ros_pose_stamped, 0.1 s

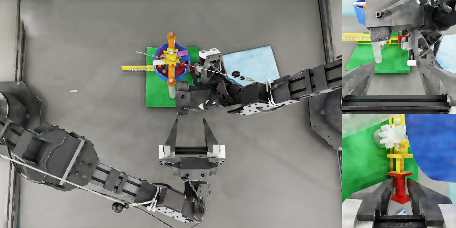R 125 -63 36, 65 41 -64, 71 0 71, 13. L -33 -44 87, 99 -1 -16, -1 -100 -2, 60. Camera -152 -14 805, 20 2 -98, -1 -100 -3
right_pose: {position: {x: 0.1245, y: -0.0631, z: 0.0365}, orientation: {x: 0.582, y: 0.694, z: 0.403, w: 0.127}}
right_gripper: {position: 0.0133}
left_pose: {position: {x: -0.0325, y: -0.0445, z: 0.0870}, orientation: {x: -0.760, y: 0.009, z: -0.650, w: 0.002}}
left_gripper: {position: 0.0604}

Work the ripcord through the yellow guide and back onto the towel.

right_pose: {position: {x: 0.1246, y: -0.0940, z: 0.0386}, orientation: {x: 0.579, y: 0.697, z: 0.405, w: 0.125}}
right_gripper: {position: 0.0000}
left_pose: {position: {x: -0.0326, y: -0.0444, z: 0.0873}, orientation: {x: -0.760, y: 0.009, z: -0.650, w: 0.002}}
left_gripper: {position: 0.0609}
